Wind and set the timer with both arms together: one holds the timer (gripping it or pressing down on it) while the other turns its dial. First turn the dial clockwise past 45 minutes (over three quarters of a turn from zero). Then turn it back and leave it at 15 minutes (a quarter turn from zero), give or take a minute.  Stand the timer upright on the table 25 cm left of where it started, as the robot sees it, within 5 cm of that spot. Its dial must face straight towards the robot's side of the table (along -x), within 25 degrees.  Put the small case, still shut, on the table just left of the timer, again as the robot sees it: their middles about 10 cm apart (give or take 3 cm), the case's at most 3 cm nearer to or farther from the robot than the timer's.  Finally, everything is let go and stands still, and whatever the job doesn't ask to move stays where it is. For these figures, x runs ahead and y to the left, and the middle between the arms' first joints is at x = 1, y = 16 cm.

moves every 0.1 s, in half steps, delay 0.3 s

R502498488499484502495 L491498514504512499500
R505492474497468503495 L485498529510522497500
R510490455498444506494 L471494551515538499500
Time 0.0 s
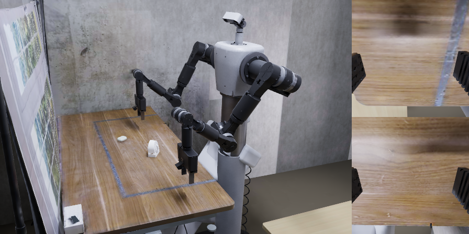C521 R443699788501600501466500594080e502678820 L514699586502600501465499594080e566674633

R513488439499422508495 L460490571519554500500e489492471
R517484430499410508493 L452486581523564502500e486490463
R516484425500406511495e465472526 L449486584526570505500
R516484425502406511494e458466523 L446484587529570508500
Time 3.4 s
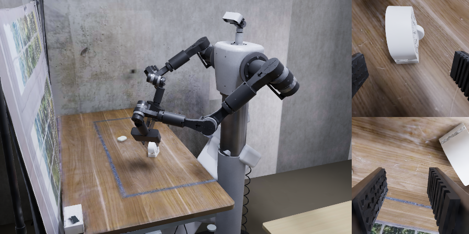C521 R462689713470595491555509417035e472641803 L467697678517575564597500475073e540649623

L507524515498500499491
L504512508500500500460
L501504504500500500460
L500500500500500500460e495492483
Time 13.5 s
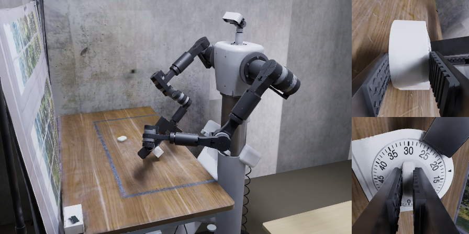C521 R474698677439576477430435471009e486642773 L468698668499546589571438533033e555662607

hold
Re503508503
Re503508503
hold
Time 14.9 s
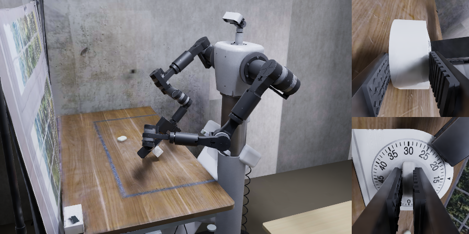C521 R473698677438575477437435458009e485639773 L468697668499546589571438533033e555662607

R500500500500500500518
R511486504500500500521
R523472508500500500512
R517458536492506493516 L511496483495502509490
R510448561485514488512 L521494465490502516490
R465476581478522484515e466530594 L539494431484502526490
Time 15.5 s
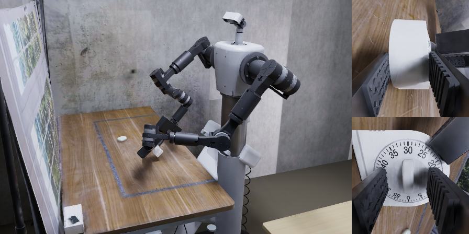C521 R475696677438575477437435458036e484639774 L468697668499546589571438533033e556662606

R430504590471528479512e467544628 L555492407478504537490
R417518600470532477516 L564492393473504539490
R414518603473532475512 L566490388471506540490
R414518605475534474510 L565500389469508538490
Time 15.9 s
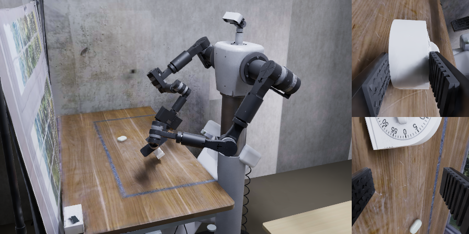C521 R473688689443578473426437475060e479641786 L473695659492552585581453536033e564667600

R414518603477534475506 L563512395469506533490e588520455
R415520601477532475500 L545534429479504522490e566520483
R414520603477534475500 L525552465490502509490
R415526606480536474500 L512544485
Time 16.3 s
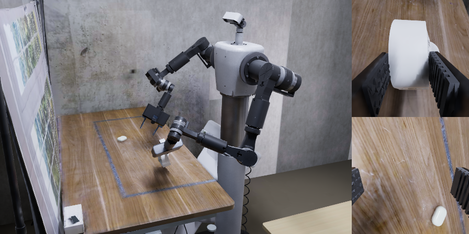C521 R457691709452582468413451506078e475647815 L486693637479565573592488538033e582673587

R417530602482534474500 L505528498
R419538601482532474500 L503514499500500500529
R422544599483532475500 L500506500500500500529
R436544583488528479500 L500502500500500500522
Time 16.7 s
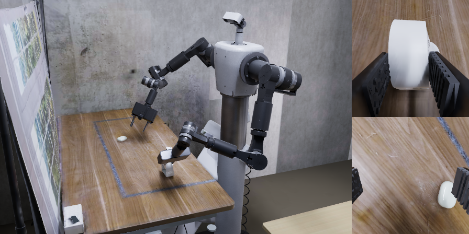C521 R441695728461584463410473535079e477648838 L491701629475569568593498537033e592676585

R448540568490524481500
R464530547494516487500
R475522534497510490500
R488510515498506495500
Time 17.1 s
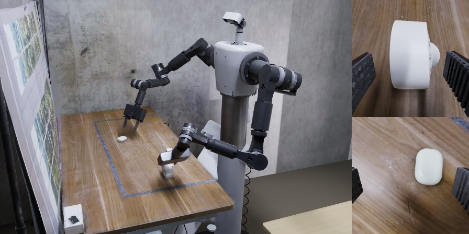C521 R427703745468586461417494555079e481648853 L491702629475569568593498537061e592676585

R495504507
hold
hold
hold
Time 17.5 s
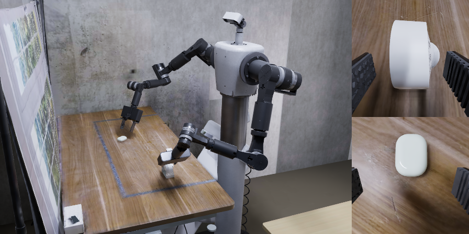C521 R422707750470587460421500561079e482648856 L491702629475569568593498537061e592676585

R489514490 L503490491500500500518
R476528479 L507482481500500500518
R473544469500500500492 L508460473500500500505
R474554465500500500492 L509442469
R484542473501500498493 L502438482
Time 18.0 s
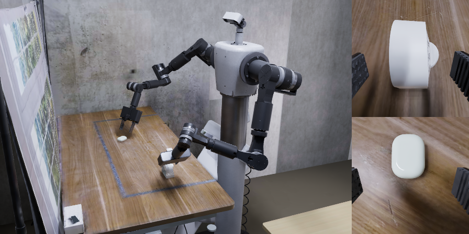C521 R420709750470587461421500561079e482649855 L492702628475569568593498537077e592676584

R493528483501500498495 L497442497
R497512490500500500460 L497458503
R501504496500500500460 L497472501e487498506
R501502498500500500460 L498486499e491500507
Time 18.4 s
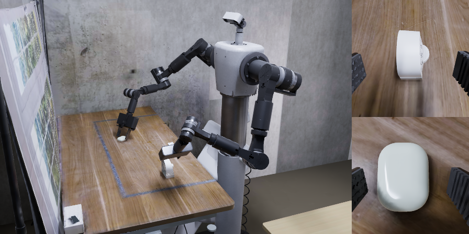C521 R415718744470587461421500561070e482653847 L493691624475569568593497537079e591673581

R501502498500500500460 L497494503
R503500499500500500460
R502500501500500500460
hold
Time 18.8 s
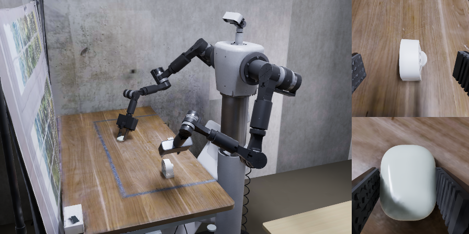C521 R415718744469587461421500561045e482653846 L493686624475569568593498537079e589672580

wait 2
R501480498 L498502506498502499500
R501460498 L497502514
R527442478500488500490 L495502526494504500500
R554434456503478499490 L494504536492506499500
R575452438503470499490 L493502549492506499500
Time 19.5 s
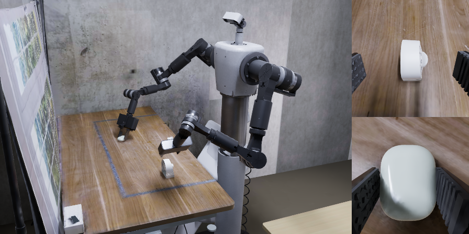C521 R416717743470587461421500561045e481653845 L493685624475570567593498536079e588672581

R591472424502462501490 L491502556490508499500
R597488420503462499490e502518452 L490504564488510498500
R599496419501462498490e507524445 L486504567488510498500
R602498416498462499490 L488502570488510498500
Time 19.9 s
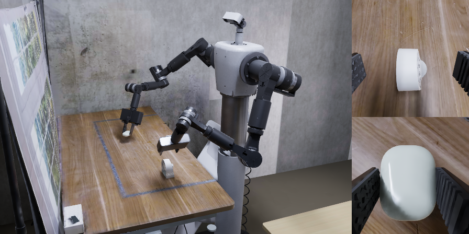C521 R428706734478588458411500546045e479650842 L491687632478574564594499533079e584671584

R601498419498462499490 L487502572488510498500e453498547
R601500419498462499490 L488502568490510499500e455496548
R601502419496462499490 L488502564490510499500
R595518424494464500490e524532439 L490502552491510497500
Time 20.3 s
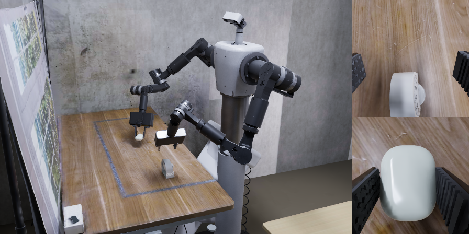C521 R449706717491589454402500519045e479653832 L489688646484580557596500527079e575670589

R587534429496468501490e532536441 L492500546494508498500
R561548454497480497490 L493500538494506500500
R532556477498490499490 L496502530494504498500
R513546494 L496500522
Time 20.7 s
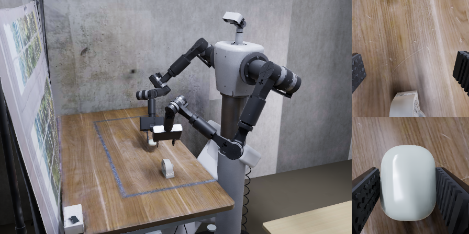C521 R470708701505588452400500490045e482657821 L487689658490585552598500520079e567669597

R507528498 L496500516498502499500
R500514500501500498521 L497500508
R500506500501500498521
R500502500500500500515
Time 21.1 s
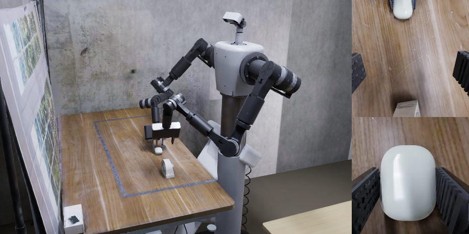C521 R476718697508587451401500483045e486662816 L486689664492586550598499518079e563668601

hold
hold
hold
R499480510500500500515 L495502513
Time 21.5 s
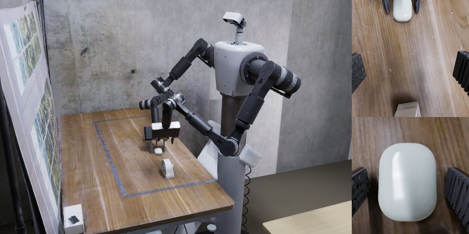C521 R476719697509587451401501483065e486662816 L486689664492587549599499517079e562667601

R496460522500500500515 L490504528
R479442554511500504500 L482510555
R465432579525500507500 L476516574
R449432594539500510500 L474532580
R441438604549500511500 L474546578
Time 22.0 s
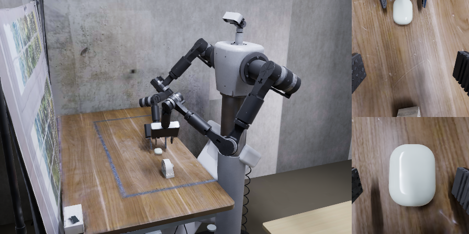C521 R476714701509588453402501483080e484660818 L484690668492587549598499517079e561667604

R446446587543500511500e462440476 L482550562
R454454575537500509500e474456478 L491550543
R472468549526500505500 L495538526
R479478529516500504500 L498526516e496496492
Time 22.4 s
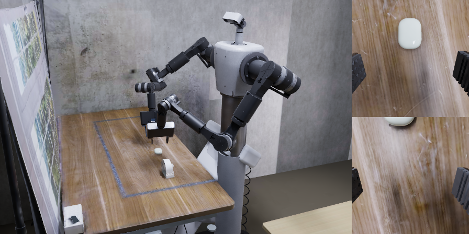C521 R466701722504598482401501483080e474647818 L478698683492587549598500518079e557667614

R489490513508500503500 L499512508e497494486
R496496501 L499506496
hold
hold
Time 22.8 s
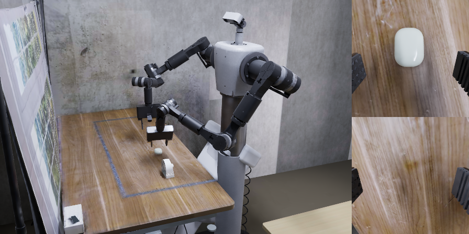C521 R461696732501600500401501484080e470640815 L477705690492586550599499517079e557668617

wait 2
L499518510
L494536521
L496550530500500500492
L495560537500500500492
L500546530500500500493e499502510
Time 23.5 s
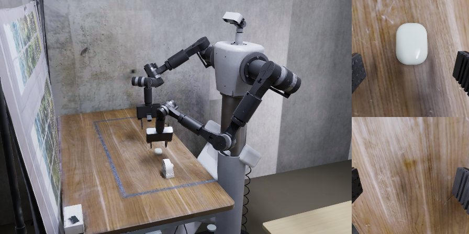C521 R461696732500600501401500484080e470640815 L476707690492587549598500517079e557667617

L501528520501500498495e497498501
L499514508500502500460
L499506502500500500460
L500500500500500500460
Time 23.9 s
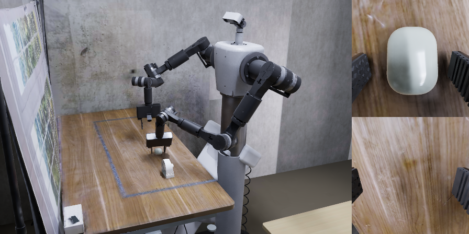C521 R461696732500600501401500484080e470640815 L475718696492587549598500517069e557669621

L502500501500500500460
L500500500500500500460
L500500500500500500460
L502480494
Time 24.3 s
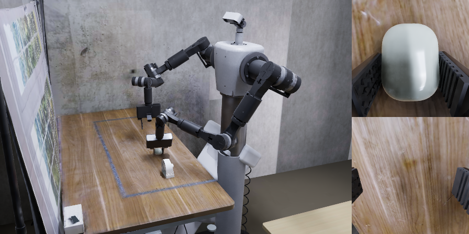C521 R461696732500600501401500484080e470640815 L475719697492587549599499517045e557669621

L505462491
L506430479
L509406469
L513404445
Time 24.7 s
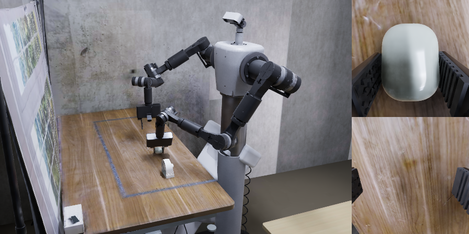C521 R461696732500600501401500484080e470640815 L476716697492587549599499517045e557668620

L517408428499498502490
L522436402499494502490
L525458388499492502490
L529484379500492500490
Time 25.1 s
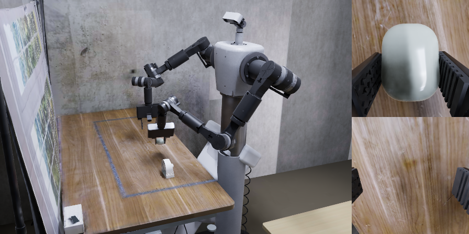C521 R461696732500600501401500484080e470640815 L479698688492587549599499517045e556666612

L531496377500492500490
L532502375498492499490
L532504375498492499490e559510442
L532504375498490499490e561510448
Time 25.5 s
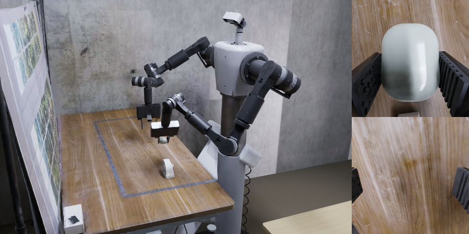C521 R461696732500600501401500484080e470640815 L485690666489586549598500522045e562665598

L532502382500490500490
L536504377500492500490
L534506374498492499490
L530534386498492499490
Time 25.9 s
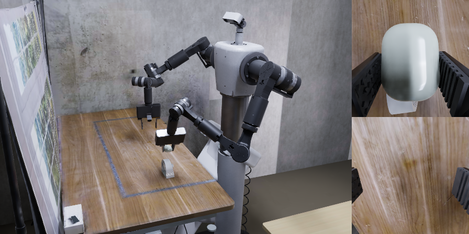C521 R461696732500600501401500484080e470640815 L491690640487587548596500527045e574667585

L526560397500492500490e565514479
L520588439501494498490e552530508
L509608480
L506596502
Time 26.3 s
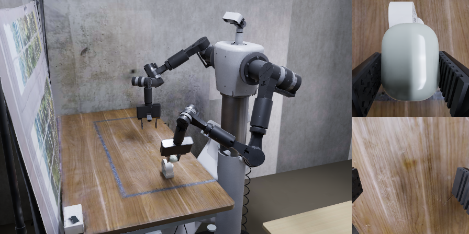C521 R461696732500600501401500484080e470640815 L498694616484587547595500531045e587667574

L506576506
L502550505
L502530505
L501514503500500500521
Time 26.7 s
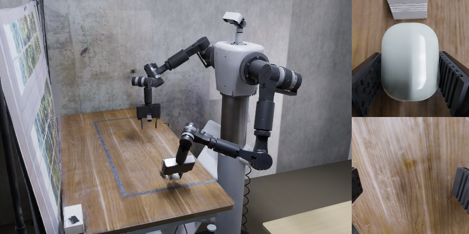C521 R461696732500600501401500484080e470640815 L499713610483587547594500534045e595672576

L500504500500500500521
L500502500500500500516
hold
hold
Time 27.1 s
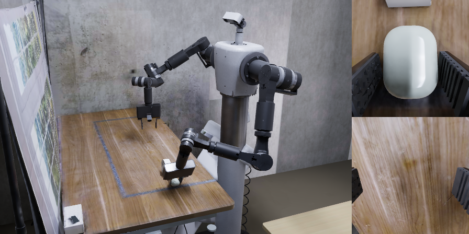C521 R461696732500600501401500484080e470640815 L499718611483587547594500534057e596673578

hold
L503484491500500500514
L507466481500500500514
L510440465
L515418452
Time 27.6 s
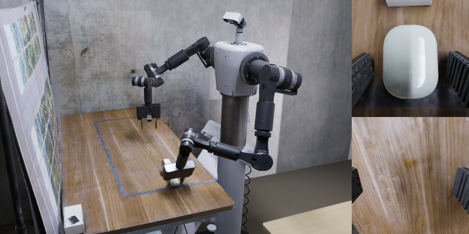C521 R461696732500600501401500484080e470640815 L499718611484586547594500534070e596673578

L514420450
L512430453
L506450464e495486485
L502468475e493492495
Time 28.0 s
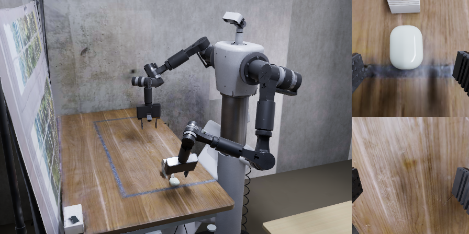C521 R461696732500600501401500484080e470640815 L503706605484586548594499533079e596669573

L501484490
L499494497
hold
hold
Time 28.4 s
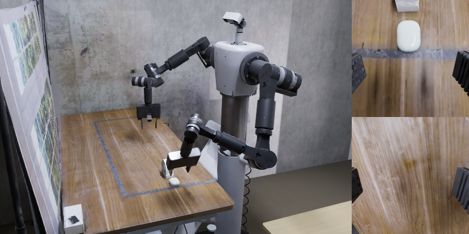C521 R461696732500600501401500484080e470640815 L504696598484587547594499533079e596666569

hold
hold
hold
hold
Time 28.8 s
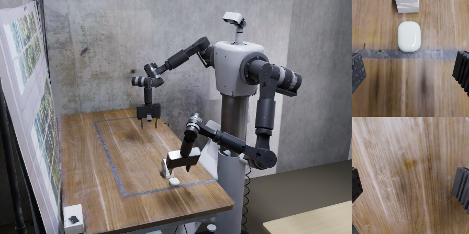C521 R461696732500600501401500484080e470640815 L504696598484587547594499533079e596666569

hold
hold
hold
hold
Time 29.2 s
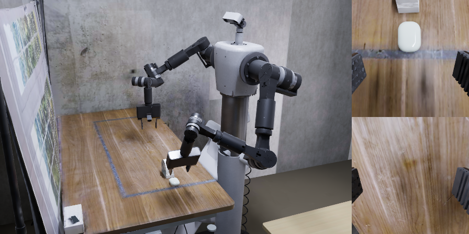C521 R461696732500600501401500484080e470640815 L504696598484587547594499533079e596666569

hold
hold
hold
hold
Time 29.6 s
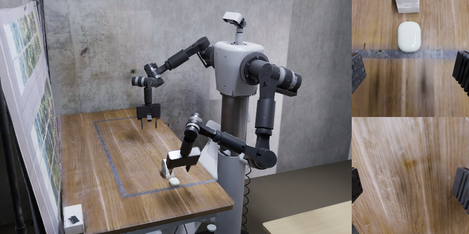C521 R461696732500600501401500484080e470640815 L504696598484587547594499533079e596666569

done
